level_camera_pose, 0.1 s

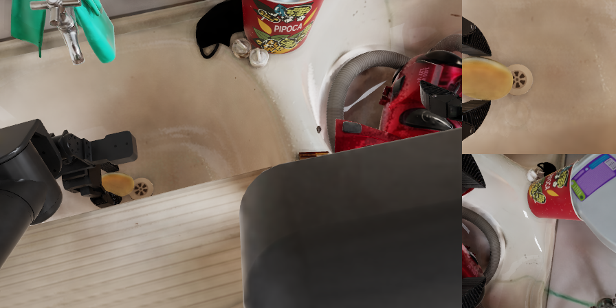R 327 611 411, -41 57 71, 87 1 50, 105. L -249 941 348, 22 97 12, 17 8 -98, 58. Camera 751, 0 91 41, 100 0 0
R582653353459557571587501550105 L438735337522597512517508402058

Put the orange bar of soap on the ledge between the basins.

L438735337522597512517508402041
